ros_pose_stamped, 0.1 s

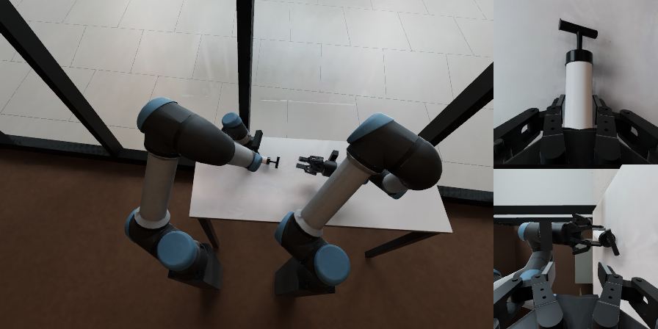R 464 -191 101, 17 99 -1, -1 -1 -100, 55. L 513 17 31, -7 -42 -91, -99 16 1, 32. Camera -130 21 1144, 47 3 -88, 9 -100 1
right_pose: {position: {x: 0.4639, y: -0.1914, z: 0.1013}, orientation: {x: -0.709, y: 0.062, z: -0.058, w: 0.700}}
right_gripper: {position: 0.0549}
left_pose: {position: {x: 0.5134, y: 0.0166, z: 0.0305}, orientation: {x: 0.634, y: -0.742, z: 0.138, w: 0.167}}
left_gripper: {position: 0.0324}

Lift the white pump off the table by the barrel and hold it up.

right_pose: {position: {x: 0.4772, y: -0.1665, z: 0.1031}, orientation: {x: -0.709, y: 0.062, z: -0.058, w: 0.700}}
right_gripper: {position: 0.0550}
left_pose: {position: {x: 0.5169, y: 0.0205, z: 0.0590}, orientation: {x: 0.634, y: -0.742, z: 0.139, w: 0.166}}
left_gripper: {position: 0.0002}
